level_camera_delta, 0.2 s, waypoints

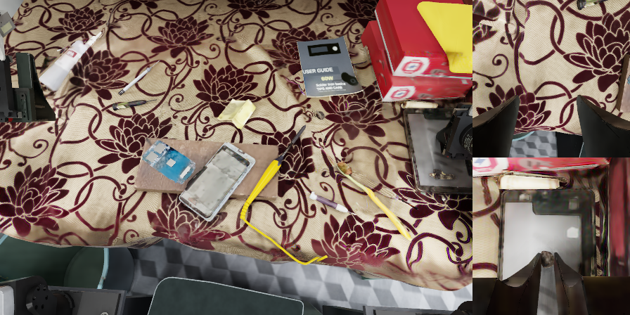R 418 518 292, 12 59 80, 99 -8 -9, 14. L -367 397 279, 2 83 56, 100 0 -4, 61. Camera 558, -3 90 43, 100 3 0

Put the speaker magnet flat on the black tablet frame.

R507499502505500495496 L500500500500499499499
